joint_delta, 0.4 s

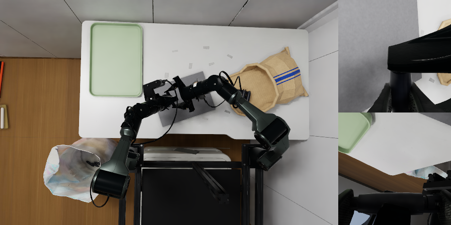R joints 41 121 -89 56 54 63, 258 126 170, -19 72 -66, -83 -48 -29, 71. L joints -13 77 -34 -59 34 14, 257 133 172, 34 -57 -75, 18 -74 65, 13. Camera 160 190 1116, 4 -6 -100, 2 -100 6

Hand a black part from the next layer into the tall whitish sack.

R493496507501504492529 L532486510506524517487
